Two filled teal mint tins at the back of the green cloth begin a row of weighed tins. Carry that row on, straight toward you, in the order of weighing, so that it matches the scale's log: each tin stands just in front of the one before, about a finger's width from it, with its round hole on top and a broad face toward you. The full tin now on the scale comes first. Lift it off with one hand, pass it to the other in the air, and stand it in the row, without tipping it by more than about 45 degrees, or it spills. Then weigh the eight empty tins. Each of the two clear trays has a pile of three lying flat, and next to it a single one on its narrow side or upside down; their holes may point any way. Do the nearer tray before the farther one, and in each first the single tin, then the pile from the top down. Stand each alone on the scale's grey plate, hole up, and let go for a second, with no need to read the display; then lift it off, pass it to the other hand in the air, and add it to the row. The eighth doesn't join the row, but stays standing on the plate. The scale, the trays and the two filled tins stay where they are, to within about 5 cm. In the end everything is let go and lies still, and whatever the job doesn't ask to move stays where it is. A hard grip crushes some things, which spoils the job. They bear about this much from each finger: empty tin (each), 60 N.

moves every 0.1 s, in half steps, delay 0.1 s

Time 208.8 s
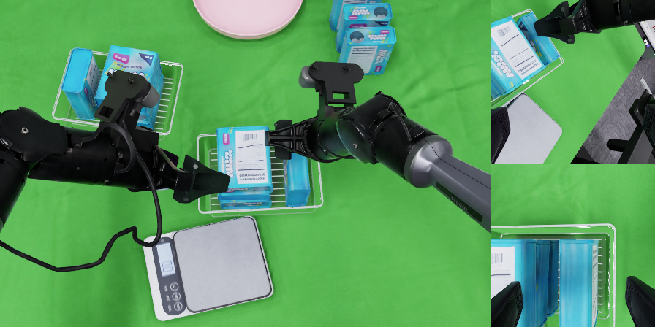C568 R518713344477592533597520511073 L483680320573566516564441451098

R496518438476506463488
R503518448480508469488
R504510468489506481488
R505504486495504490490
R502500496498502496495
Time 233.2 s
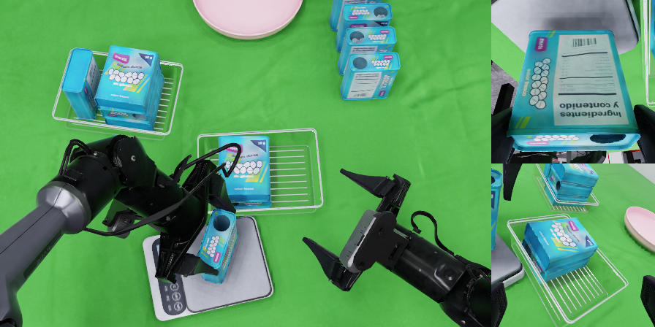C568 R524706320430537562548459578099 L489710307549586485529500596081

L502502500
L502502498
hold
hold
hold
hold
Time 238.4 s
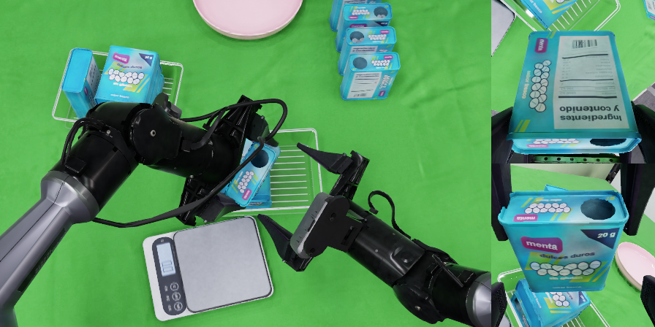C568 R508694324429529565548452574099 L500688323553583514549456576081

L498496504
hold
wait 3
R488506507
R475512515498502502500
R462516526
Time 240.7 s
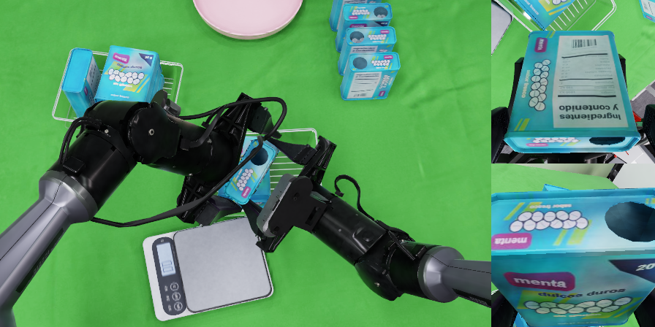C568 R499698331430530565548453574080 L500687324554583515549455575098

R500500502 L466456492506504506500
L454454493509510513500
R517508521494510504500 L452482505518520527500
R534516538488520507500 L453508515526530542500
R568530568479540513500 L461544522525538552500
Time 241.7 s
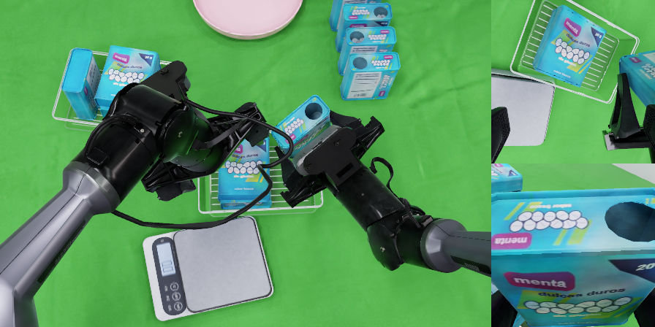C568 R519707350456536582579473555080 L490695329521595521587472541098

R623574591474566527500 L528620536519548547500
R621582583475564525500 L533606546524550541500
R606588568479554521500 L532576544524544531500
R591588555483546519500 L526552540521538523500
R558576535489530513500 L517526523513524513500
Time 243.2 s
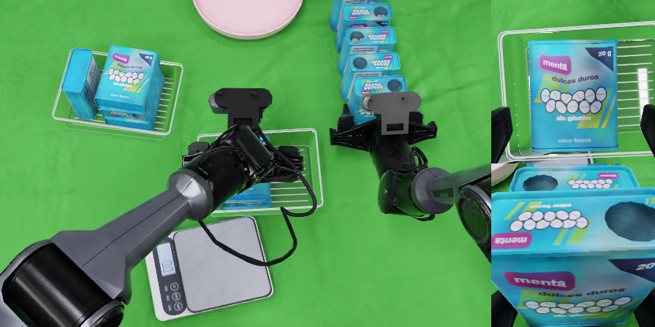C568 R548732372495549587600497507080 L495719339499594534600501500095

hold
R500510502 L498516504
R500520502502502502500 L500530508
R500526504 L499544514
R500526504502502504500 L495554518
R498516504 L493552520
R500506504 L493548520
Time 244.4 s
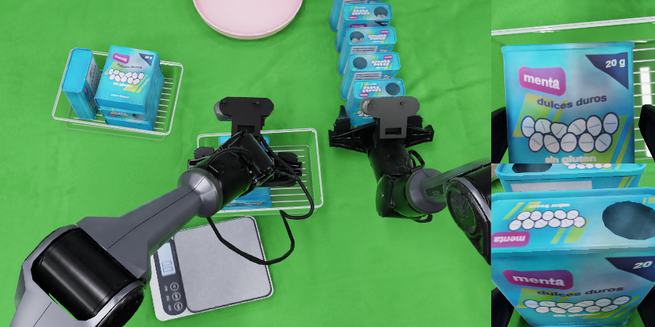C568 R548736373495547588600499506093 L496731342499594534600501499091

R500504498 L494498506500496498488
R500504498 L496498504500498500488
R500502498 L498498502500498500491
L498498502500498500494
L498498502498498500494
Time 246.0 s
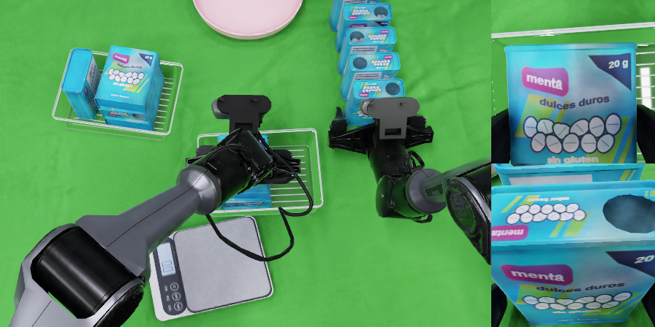C568 R548737373495548588600499506099 L495731342499594533600501500081

R503470440 L502452504510512497500
R504464426 L506446508518524493500
R483444419496494508500 L510450509531540486500
R465424416487490515500 L512454509539550482500
R438408428477480525500 L512450505549558479500
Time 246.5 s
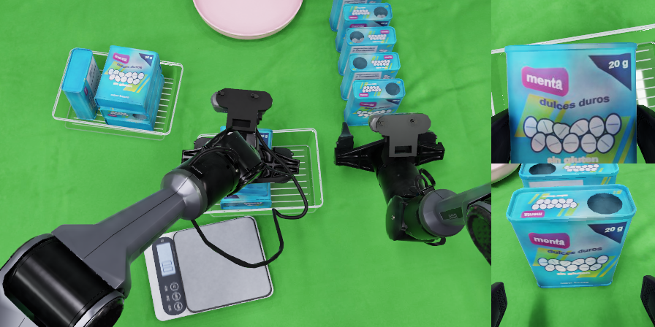C568 R549728361493549587600501508099 L496723342508591540599497487081

R422406437468472526500 L512444499556560475500
R417404441467466524500 L509436488562560476500
R415398445467462520500 L505430480566556474500
R421392441469458514494 L504424464568554474500
R428392436469456508494 L505420450570554476500
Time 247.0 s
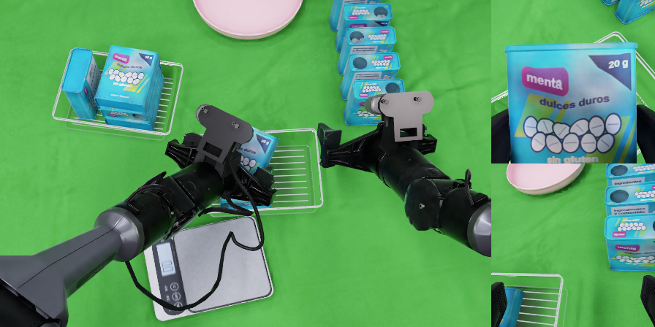C568 R534705350468561573595523523098 L495715340540569560586495449081

R432400424468452504488 L508416432571554480500
R437408418466450500488 L509414420571554480500
R429426406458444500488 L511420416563546482500
R422438397454440499488 L513428417553542483500
R418462397452442499488 L510444434539528488500
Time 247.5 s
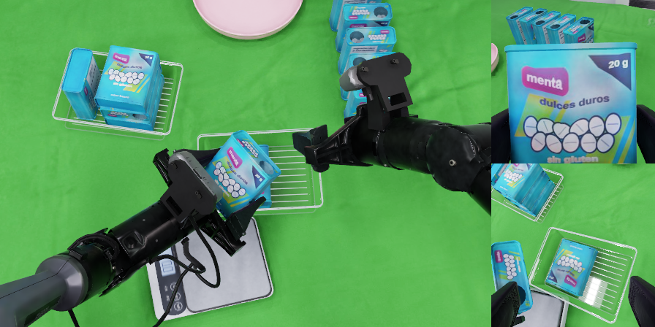C568 R520683335445572542581535547078 L495701328569535563563514424081

R420486401452444499488 L507458452527520490500
R434504422462456498489 L504472472514512493500
R449508439470466498494 L503482482508506494500
R470508464482480499500 L503488486504504494500
R483506481490490499500 L503490488502504494500
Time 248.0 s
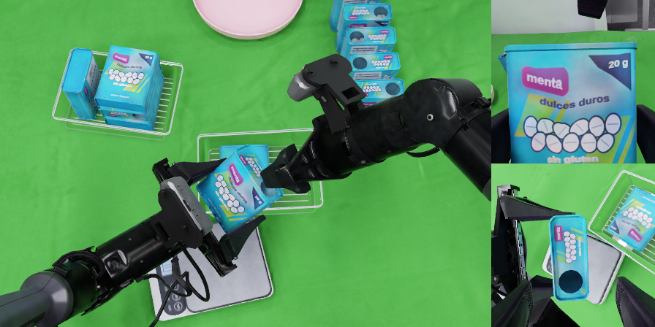C568 R508679320438578505565548558060 L496696322576524560556522420081

R491506489496494500500 L500490492502502494500
R492506494 L502490492
R492506494 L502492492
R492506494 L502494494
R492504494 L500496498
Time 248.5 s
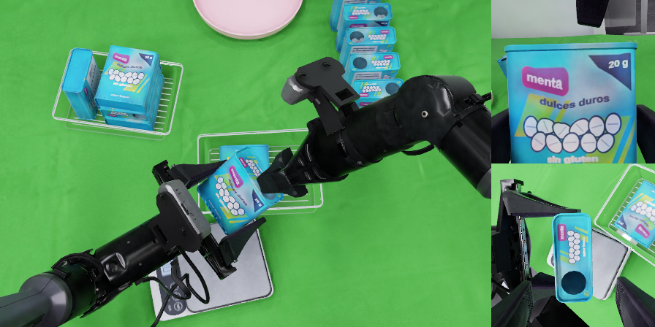C568 R507679319438578502564550559060 L496695321577522560556522420081

R496502496
R498502498
hold
hold
R488512503
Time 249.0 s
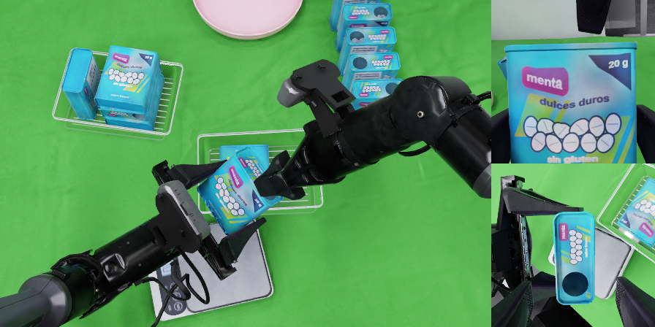C568 R506680318438578500563550559060 L496695321577522560556522420081

R476524505
R464540506
R459548508
R458554506
R458558504
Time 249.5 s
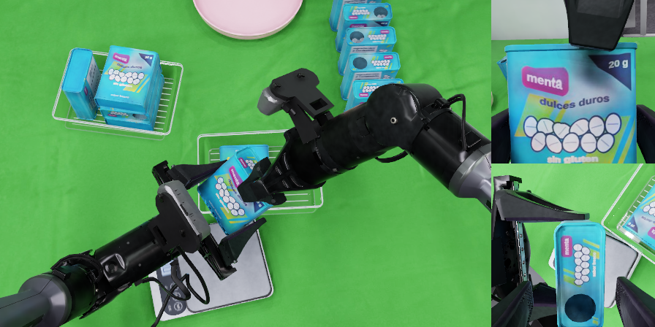C568 R500686318438578499562550560060 L496695321577522559555522420081

R462552504
R468546504
R482530505
R492516506
R498508506
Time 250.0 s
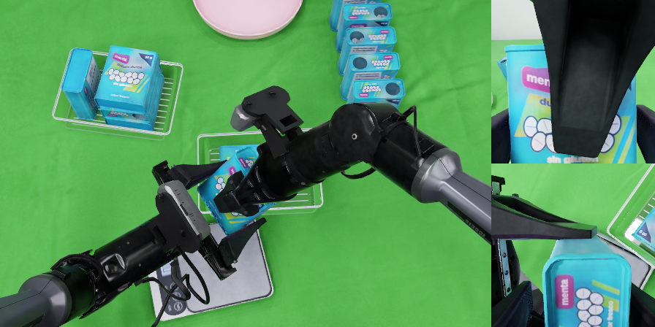C568 R493694318438578499563550560060 L496695321577522559555522420081

R500504504
R502504504502504500494
R502504504502504500494
R502502502500502500488
R502500502500502500488
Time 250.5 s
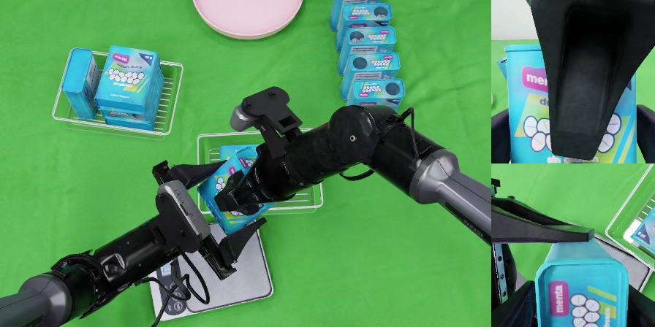C568 R493695319438578500563550559053 L496695321577522559555522420081

R502500500500500500488
R500500500500500500488
R500500500500500500488
R500498500500502500489
R502500502500500500491 L500500500500500500519
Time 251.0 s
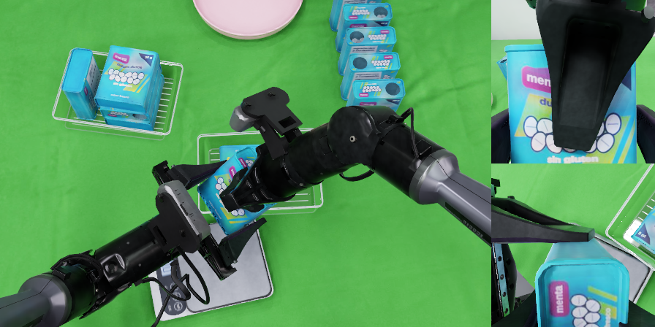C568 R493695318438578500563550559034 L496695321577522559555522420081

R502500502500500500494 L500500500500500500519
R502498502500500500494 L485498489500500500512
R500498500500500500504 L469494478
R498508494498500494500 L450496461498500504500
R495520488497500490500 L443498451498500506500
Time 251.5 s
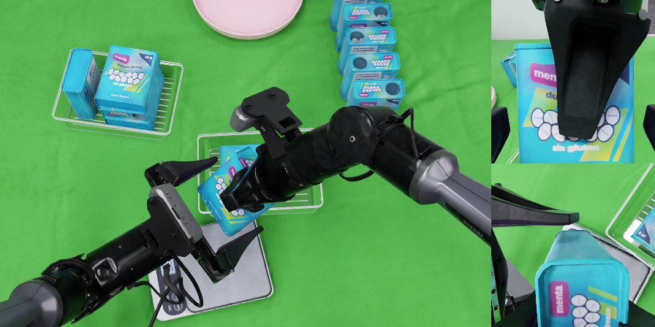C568 R493695318438578500563550559033 L493693319577521560556522420099

R489544477498500470500 L433540442488492527500
R482564467497502454500 L428584438481484547500
R482576465508508438500 L409612443474474565500
R488580465516514429500 L395620448472470572500
R490584465526512435500 L391602454466466568500
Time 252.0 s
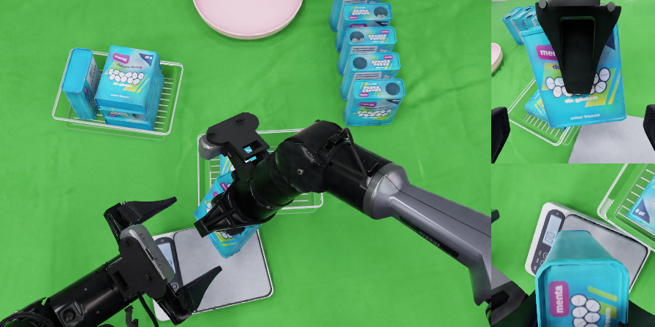C568 R490706312460592501575532558033 L478703307564543563556529423099

R488588467529508446500 L391586454460466562500
R493580480520504465500 L415558447451472543495
R496568492511502481500 L439536444448474531495
R500538504506502492500 L470516460461486514500
R502526506 L503494456460496500500
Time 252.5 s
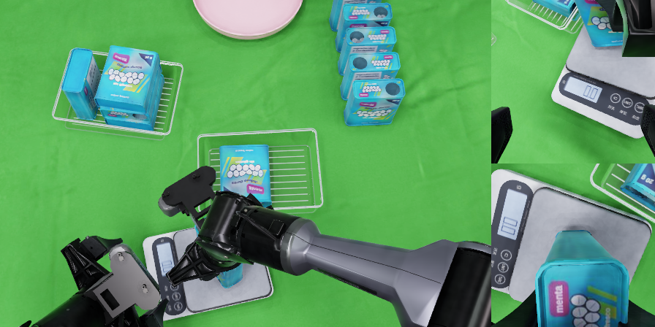C568 R488722306489598514582501558033 L460715298530576557561530427095

R502524506 L529478450459502488500
R502518504 L535476448461506486500
R502512504 L533482448467508486500
R502506504 L520492463478508493500
R502504504 L511496479488506497500
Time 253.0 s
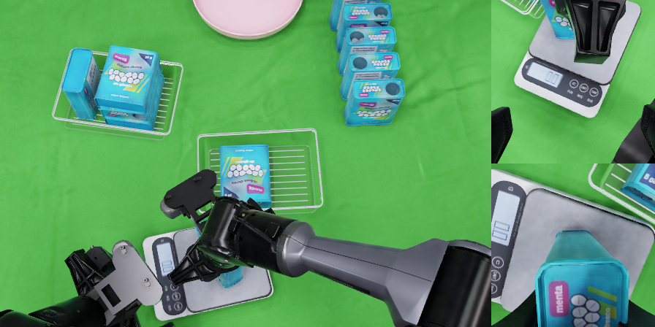C568 R488725306489598515582500557033 L464711289535585538562509422095

R502504504502500498527 L507498490494504500500
R502504504502500498527 L504498494
R502504502502500498516 L504498496
L504498496
L504498496
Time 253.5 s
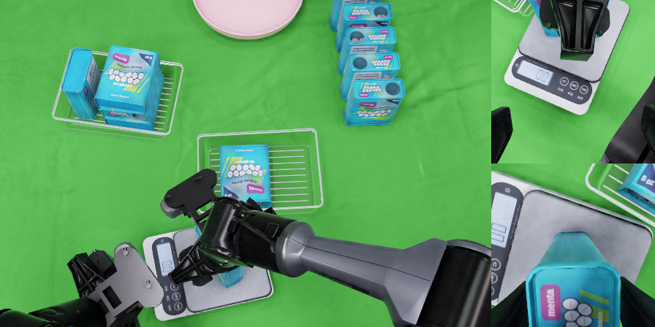C568 R488725307490598516582499557059 L464711287536586535561507421095

L502500496
hold
hold
hold
hold
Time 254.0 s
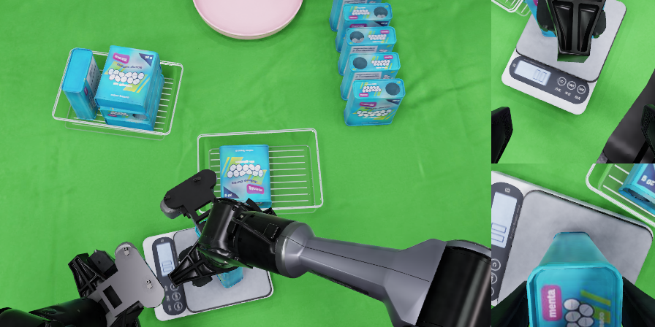C568 R488725307490598516582499557059 L465711287537586534561506421095

R502480496
R504462494
R509436490
R509412488
R509400490502500504500
R509398490
R506408526519492519500
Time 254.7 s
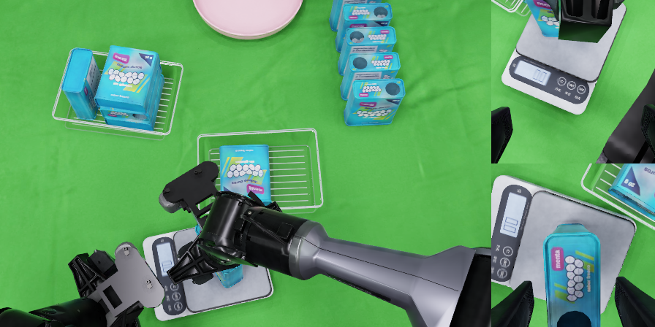C568 R489713306489598518582499557059 L465711287537586534561506421095

R506418560536484534500
R513434581552474543500
R521446593560468544500
R531464580560462538500 L500500502
R538476564558458533500 L502498502
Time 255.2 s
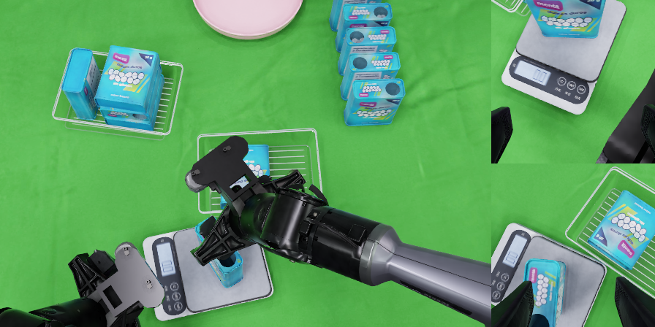C568 R493702317465585539574499568059 L465711287537586534561506421095

R549486545555452527540 L519492519498502500500
R556490531551450525540 L534486534498504498500
R563478520551446521525 L563482560496508498500
R567468512553446521506 L584484573494510498500
R560452497551448519500 L586488571496510496500
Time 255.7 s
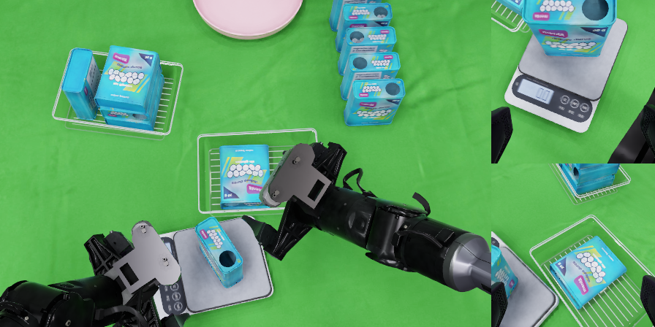C568 R506702325437561548549483585099 L471709294538587532559504419095

R555444489549452519500 L575496558496510496500
R537448478539462516500 L550502535498508498500
R526458471529470512500 L531502520
R513472481518484507500 L516500507
R506482492510492505500 L508500502
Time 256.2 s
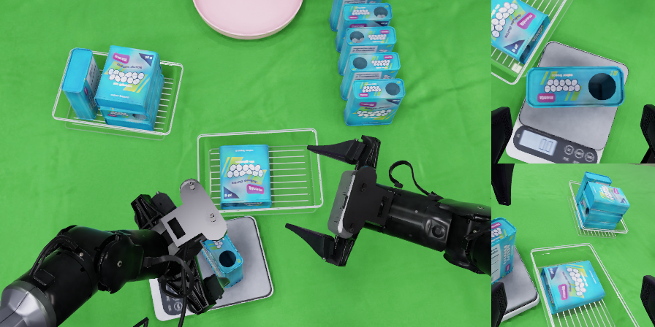C568 R515695322419542540526465590099 L482708304541587528555501416095

R504488502 L506498500
R504490504 L504498500
R504490504 L504498500
R504490504
R502492504
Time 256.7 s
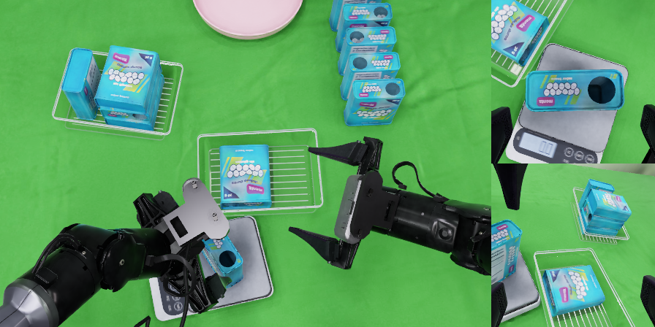C568 R515694322417541539525464590099 L483708304541587527555501416095

R500494502
hold
hold
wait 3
L506510506
L511520511
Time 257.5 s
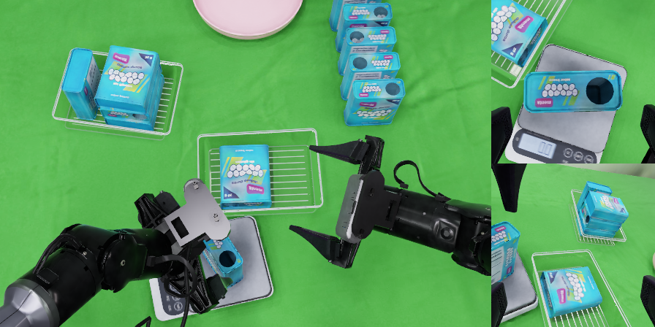C568 R515694322417540540525463589099 L483708304541587527554501416095

L517532515
L521538517
L521536515
L519532513
L512520507
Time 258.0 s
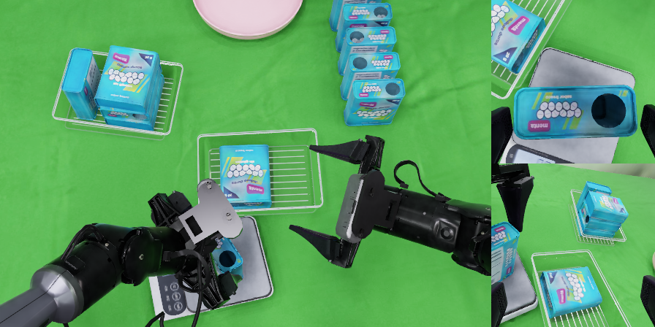C568 R515694322417540540525463589099 L487715307540587527554501416095

L506508504
L502502502500498498494
L500500500500498498494
L500500500500498498488
L498502500500498500488
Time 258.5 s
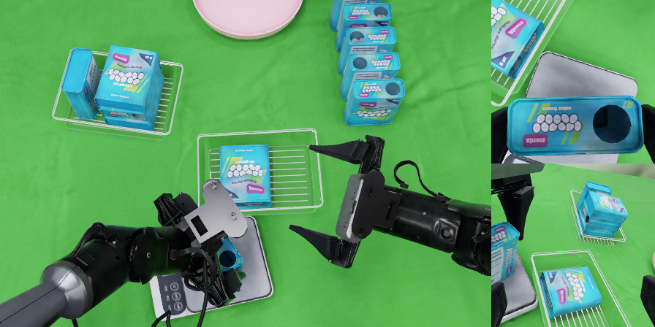C568 R515694322417540540525463589099 L488717307541587528554501416087

L498502498500498500488
L498502498498500500491
L498482498498500500494
L498460498498500500494
L513424513512516503504
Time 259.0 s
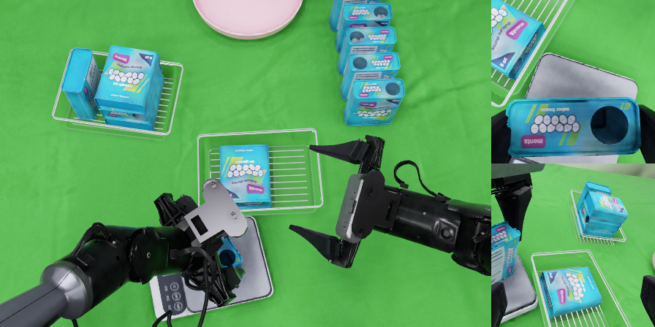C568 R515694322417540540525463589099 L488716307541587527555500416081

L530394530526534504500
L539386546536554508500
L541388552539566512500
R498502500 L531416550537576518500
L519446549531580524500
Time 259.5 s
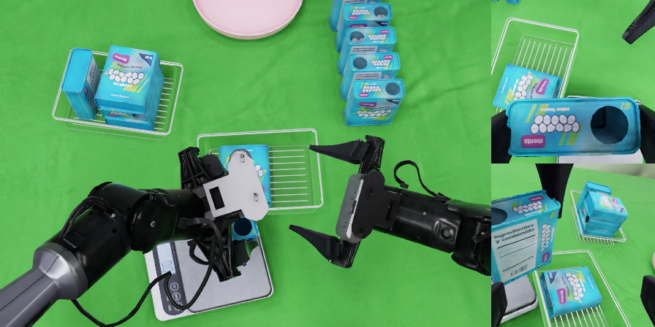C568 R515693322417540540525463589099 L496697316548582531528519406081

R478502505 L514468533523574523500
R459502508 L515472519517568519500
R459504508 L512474507513552511500
R473506508 L510474501510540507500
R488508505 L504482498506522502500
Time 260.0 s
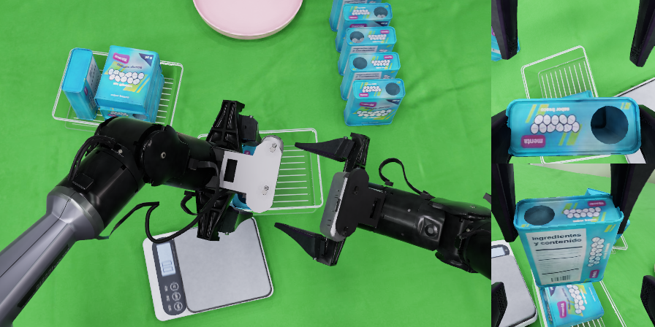C568 R510693322417538540525462589099 L499690323550584521480535409081

R494508504 L500490498502510502500
R498508504 L498494498
R498508504 L498496500
R498508504 L496496500
R500508504 L496496500
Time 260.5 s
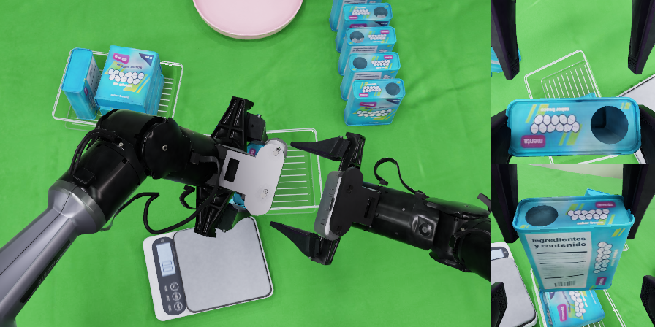C568 R509693323417539540526463589099 L500688323551584519473537411081

R500506502 L496496500
hold
hold
hold
hold
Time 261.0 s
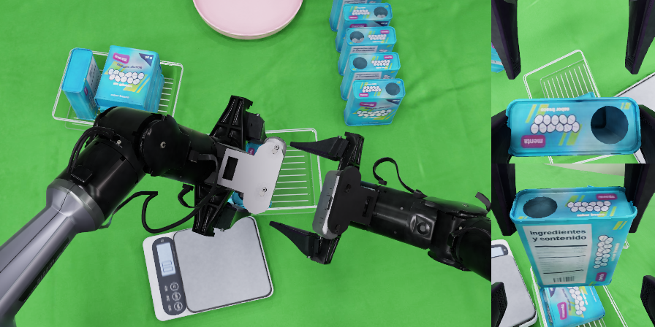C568 R509694323417540540526463589099 L500688323550584519473536411081

hold
R486506507500500502500
R473514514
R459518520
R451520523
R451518523502500504500
R457516522
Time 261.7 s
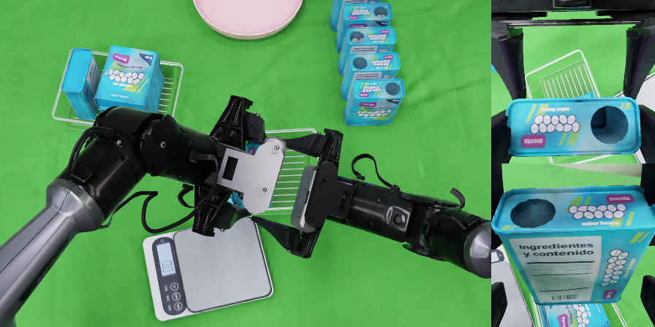C568 R502698326417540540525463589099 L500688323550584519473536411081

R473508514
R486498505
R494494502502498504494
R496492500502498504494
R496492498502498504488
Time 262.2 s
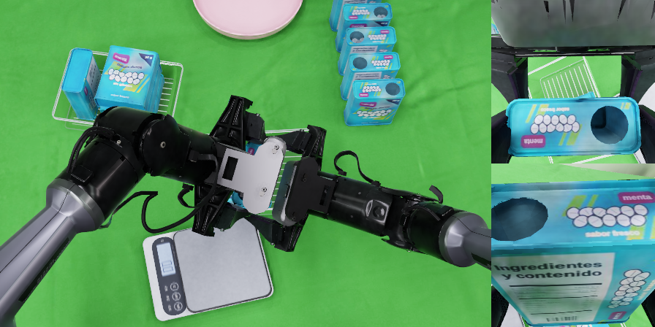C568 R498700329418540540526463589095 L500688323550584519473536411081

R496492498502498504488
R498492498502498502488
R498496500500500502488
R500498500500500500491 L500500500500500500519
R500498500500500500494 L500500500500500500519
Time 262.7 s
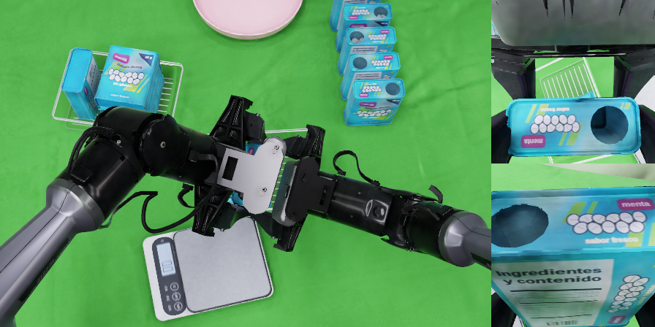C568 R498700329417539540526463589080 L500688323550584519473536411084

R500498500500500500494 L490482495500500500512
R500498500500500500504 L478466493
L471454490496490500500
R502498502500502502500 L466446492496478500500
R515506523494516504500 L476464499490454499500
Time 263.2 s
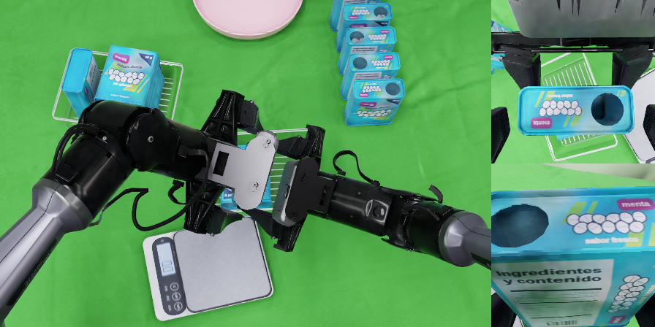C568 R498700328417539540526463589080 L497683323550584519475535410099

R530512542490528507500 L488480507484436499500
R566528570481550511500 L499496510484424497500
R599544588477568511500 L509502515486420495500
R629554590475580511500 L515504517492418494495
R643556582477586509500 L515508517496418492495
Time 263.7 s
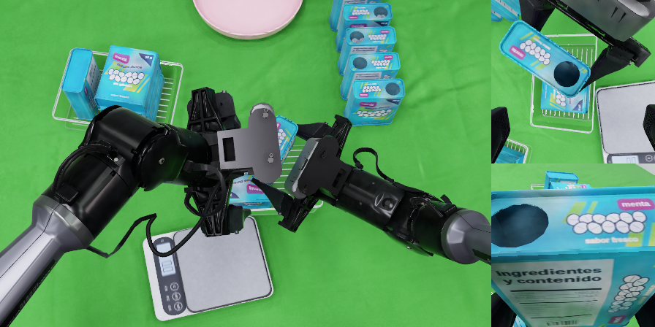C568 R508703339428538558552473581080 L495681323538587531517526405098

R648560573479588511500 L519516521503420490500
R648564565481588513500 L521526525505424490500
R643576558483586515500 L522538529509426490500
R637586552481584517500 L520546531513428489500
R616596543483572515500 L520556535517432487500
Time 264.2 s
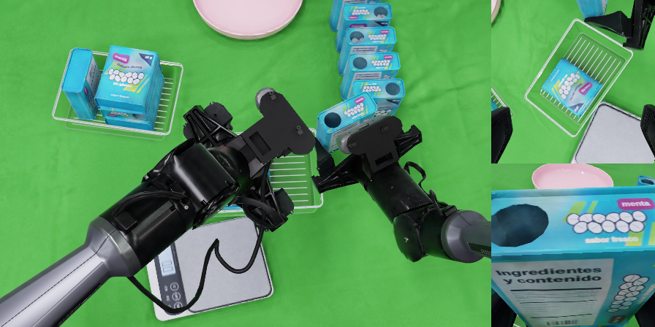C568 R535715353469543584591489539080 L498685326519586548565526429095

R596598536485562513500 L520564539521436483500
R561576528493540510500 L516580543521440479500
R535556518498524506500 L513592545519444477500
R517530511500510504500 L502614542516446473500
R510512507 L494630540510448469500
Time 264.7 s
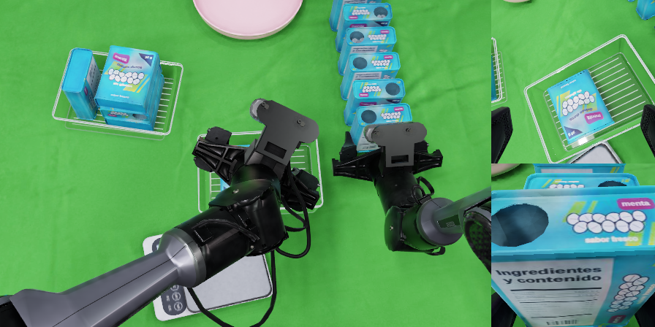C568 R548731359494549587600497509080 L500700335501577564592524470095

R508504504 L484634529504454468500
R504502502 L477630521498460468500
R504502500 L477600513496470472500
R504504500 L484574505495478476500
R502504500 L494540500499488486500
